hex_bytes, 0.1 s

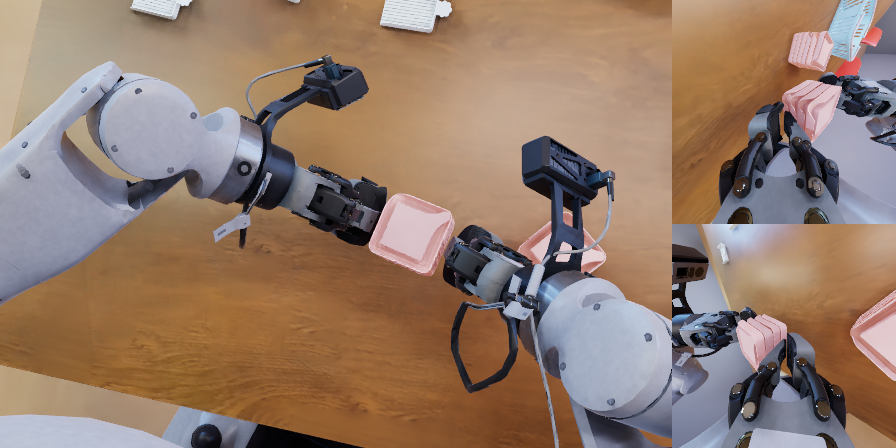R -31 761 76, -55 71 43, 68 69 -26, 0. L -103 765 103, 70 67 -25, 59 -73 -34, 0. Camera 867, -18 97 13, 98 18 0

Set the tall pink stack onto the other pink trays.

8348607A87ED85784FFFF84E85A8667F87AC847FFF
